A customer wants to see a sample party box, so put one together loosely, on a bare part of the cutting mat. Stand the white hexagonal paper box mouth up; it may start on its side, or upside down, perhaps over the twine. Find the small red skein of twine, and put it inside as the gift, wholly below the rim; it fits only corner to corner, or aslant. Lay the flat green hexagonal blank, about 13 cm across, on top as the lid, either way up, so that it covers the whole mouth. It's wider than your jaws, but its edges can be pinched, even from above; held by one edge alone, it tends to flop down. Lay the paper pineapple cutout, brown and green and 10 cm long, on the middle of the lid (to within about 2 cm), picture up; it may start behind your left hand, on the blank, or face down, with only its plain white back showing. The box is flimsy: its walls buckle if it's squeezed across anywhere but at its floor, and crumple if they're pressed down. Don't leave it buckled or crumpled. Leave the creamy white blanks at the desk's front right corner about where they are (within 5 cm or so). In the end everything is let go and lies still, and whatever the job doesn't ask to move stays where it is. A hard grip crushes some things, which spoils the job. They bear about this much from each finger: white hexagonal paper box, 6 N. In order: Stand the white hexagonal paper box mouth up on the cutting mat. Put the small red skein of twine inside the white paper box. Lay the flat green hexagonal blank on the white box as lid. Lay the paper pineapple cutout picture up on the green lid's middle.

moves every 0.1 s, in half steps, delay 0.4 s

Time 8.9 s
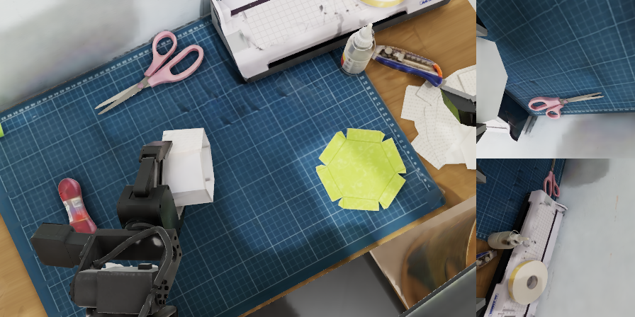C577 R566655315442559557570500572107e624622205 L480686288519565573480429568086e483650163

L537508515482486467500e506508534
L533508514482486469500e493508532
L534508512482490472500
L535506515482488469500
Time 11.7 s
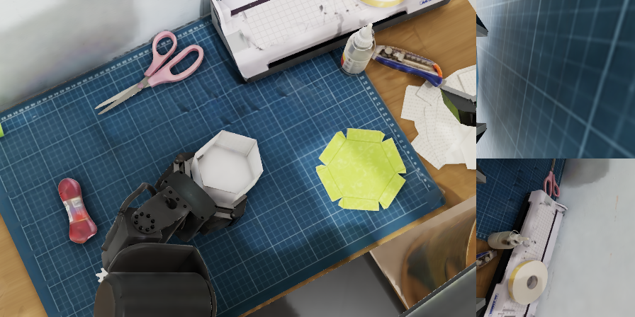C577 R566655315442559557570500572107e624622205 L495707288551569552428500570085e472652178

L499498502
hold
hold
hold
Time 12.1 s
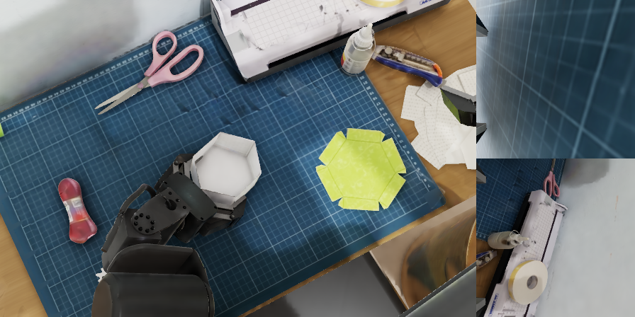C577 R566655315442559557570500572107e624622205 L495707288550569552429500570085e470652178

hold
L500500500498500499522
L500500500498500499522
L502500501500500500516
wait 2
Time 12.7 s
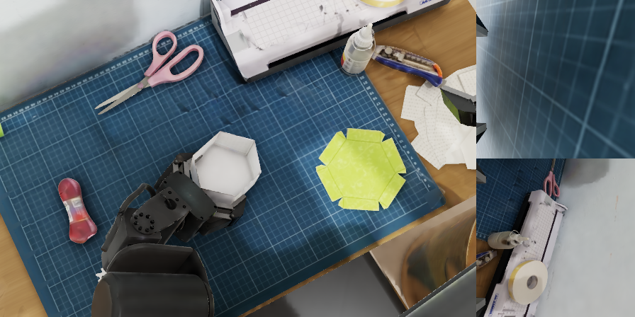C577 R566655315442559557570500572107e624622205 L495707288550569551428500570090e470652178

hold
hold
L494492493
L486484487
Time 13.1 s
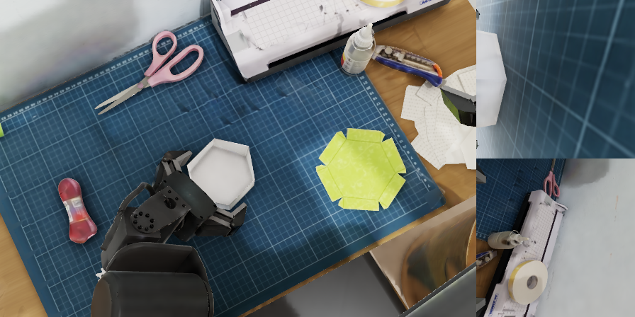C577 R566655315442559557570500572107e624622205 L495707288550569551429500570107e469652177

L469464472
L457446460
L445436456502504505500e454482458
L442432459502510510500e445478463
L439436466504516515500
L440440472505520518500
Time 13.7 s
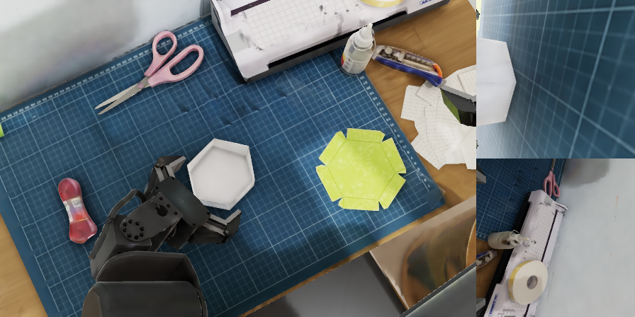C577 R566655315442559557570500572107e624622205 L490700283551570551429500570107e466651173

L453456482504514515500
L466468493504508511500
L487484496502504505500
L491492500
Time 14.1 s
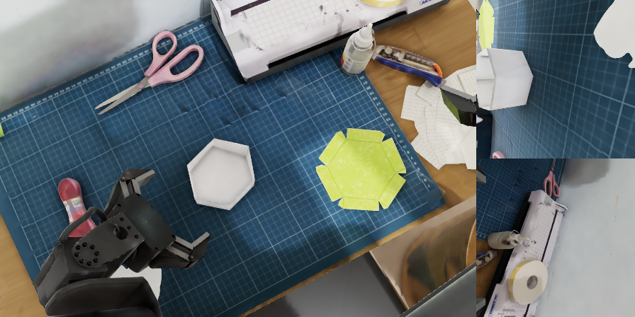C577 R566655315442559557570500572107e624622205 L480688275550573546437494578107e457647167

L496496503
L497498501
L497498501
hold
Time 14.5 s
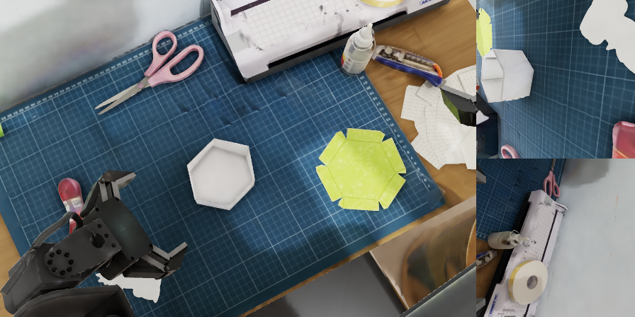C577 R566655315442559557570500572107e624622205 L476685273548575546440490580107e451644166

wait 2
L496498505503504504500e495498502
L493496514507510512500e485496508
L490494526515520525500e472492518
L489490537520530536500e460486523
L485488541524538547500e450480530
L486486542527546555500e442474532
L487492536526552561500e437466534
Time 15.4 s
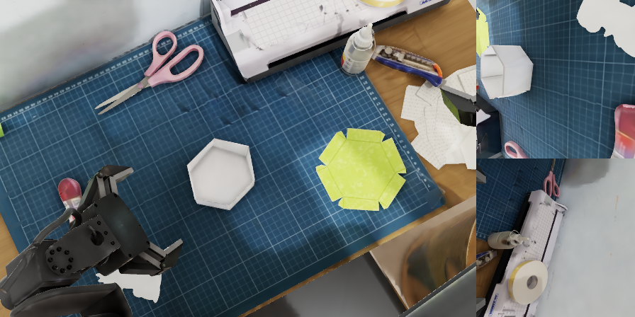C577 R566655315442559557570500572107e624622205 L474683276545576547448480583107e448643168

L485500526524558565500e435458533
L479510512519564567500e435452529
L468522498514564569500e437446525
L454534485507562570500e441442521
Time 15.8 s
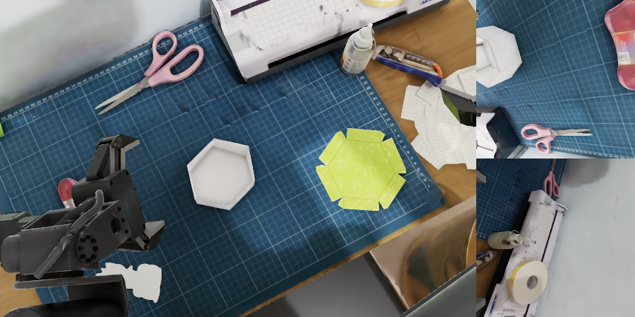C577 R566655315442559557570500572107e624622205 L471681285528581550489450586107e438638173

L442544468499560566500e447442514
L429546459495556562500e455442507
L419546452490548557500e462446502
L419540452488538549500e469454501
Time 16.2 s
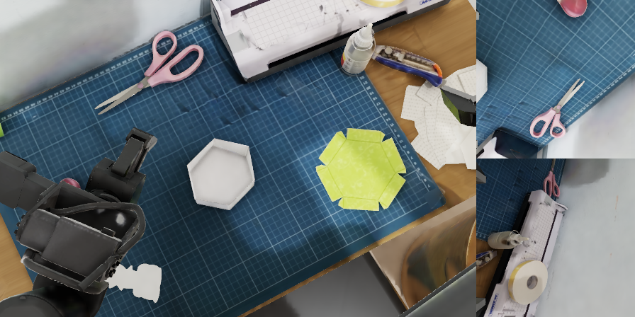C577 R566655315442559557570500572107e624622205 L465684285510585551552452570107e426628178

L425532453486530540500e477462498
L440522463488522530500e484470497
L462514477492512516500e492482498
L485506490497504507500e496494500
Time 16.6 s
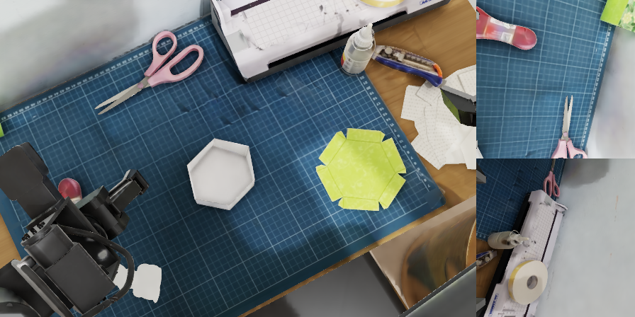C577 R566655315442559557570500572107e624622205 L449693276491588546587485547107e418618179

L496502498
hold
hold
hold
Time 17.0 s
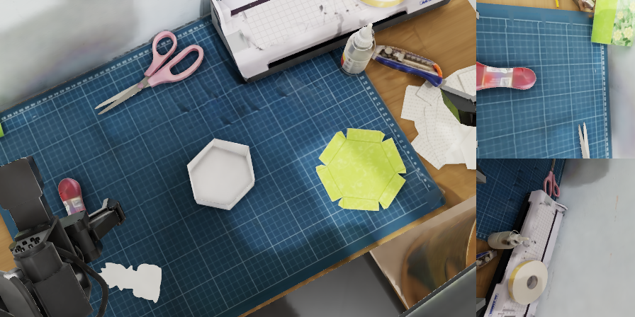C577 R566655315442559557570500572107e624622205 L441696271483589542593500538107e415613179

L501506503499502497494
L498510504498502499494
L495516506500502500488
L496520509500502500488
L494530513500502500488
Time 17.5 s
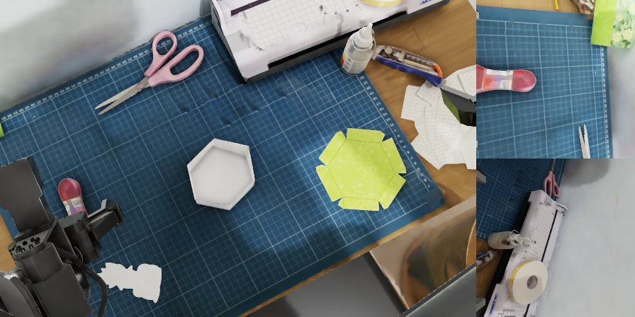C577 R566655315442559557570500572107e624622205 L441696272483589542593500537106e415613179

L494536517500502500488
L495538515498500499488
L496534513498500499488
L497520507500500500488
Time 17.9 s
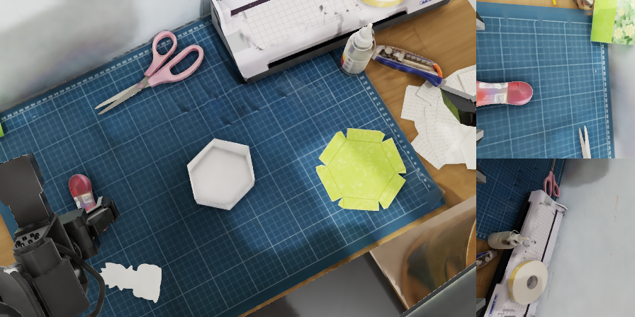C577 R566655315442559557570500572107e624622205 L440700274483589543593500536091e416615181

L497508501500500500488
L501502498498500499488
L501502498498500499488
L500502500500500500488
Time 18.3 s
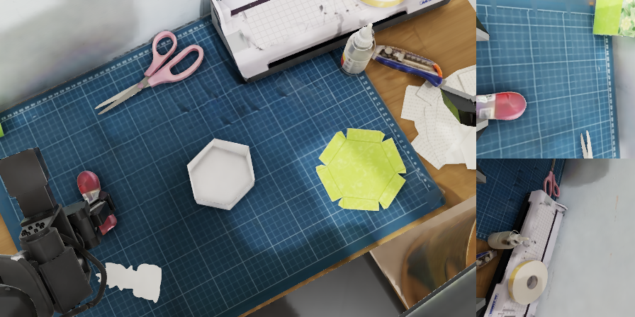C577 R566655315442559557570500572107e624622205 L439706277483589543593500536075e417618184

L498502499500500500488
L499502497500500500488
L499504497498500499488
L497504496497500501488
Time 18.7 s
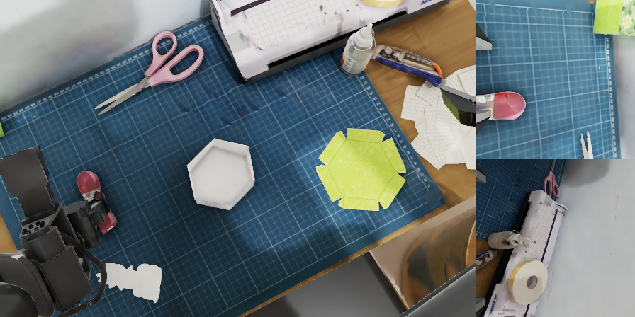C577 R566655315442559557570500572107e624622205 L439706277484589543593500536059e417618184

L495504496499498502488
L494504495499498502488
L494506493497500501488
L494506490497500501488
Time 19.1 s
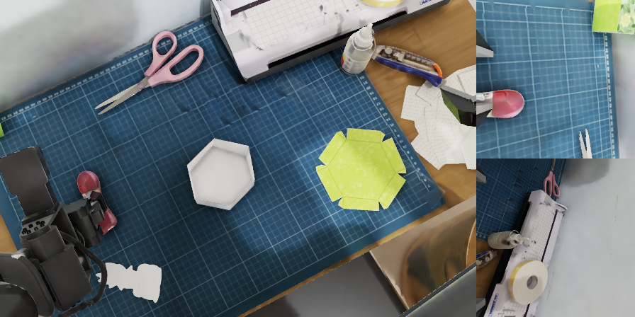C577 R566655315442559557570500572107e624622205 L440706277485589543594499535045e417618185

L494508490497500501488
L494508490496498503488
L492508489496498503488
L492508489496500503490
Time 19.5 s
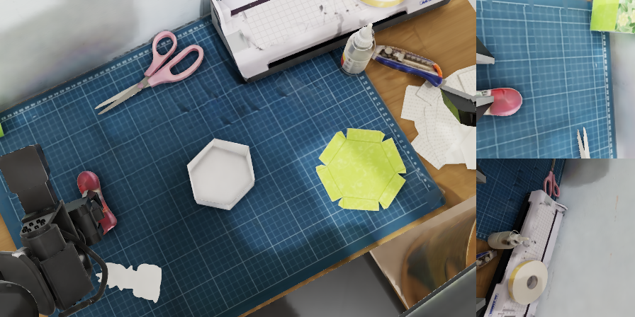C577 R566655315442559557570500572107e624622205 L440705278485589544593499536031e417618185

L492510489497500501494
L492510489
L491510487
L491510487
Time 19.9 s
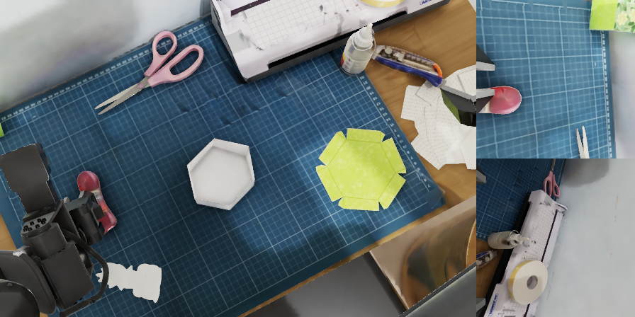C577 R566655315442559557570500572107e624622205 L440705278485589544593499536018e417618185

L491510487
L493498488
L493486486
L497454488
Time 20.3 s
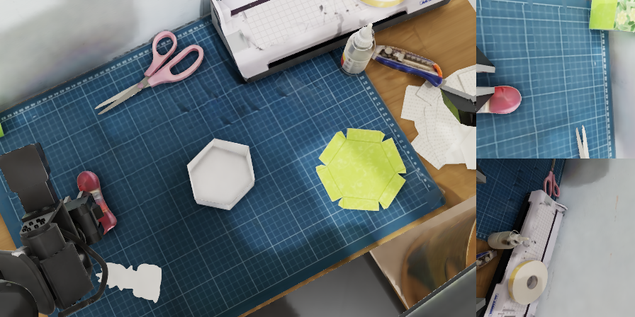C577 R566655315442559557570500572107e624622205 L440705278485589544593498535016e417618185

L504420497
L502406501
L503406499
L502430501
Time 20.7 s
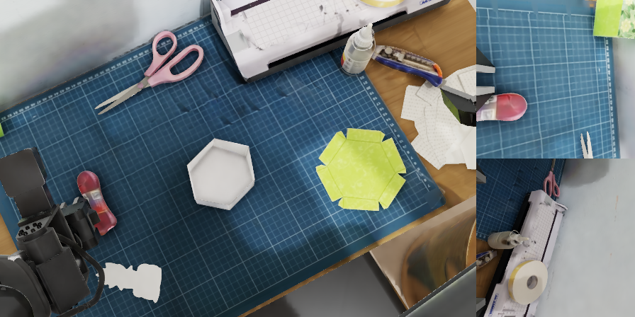C577 R566655315442559557570500572107e624622205 L439702275484590541593500536015e416615183

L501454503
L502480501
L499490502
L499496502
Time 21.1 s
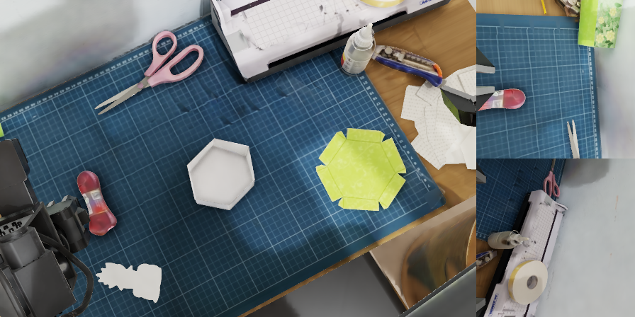C577 R566655315442559557570500572107e624622205 L439685274484589542593500536015e413610180

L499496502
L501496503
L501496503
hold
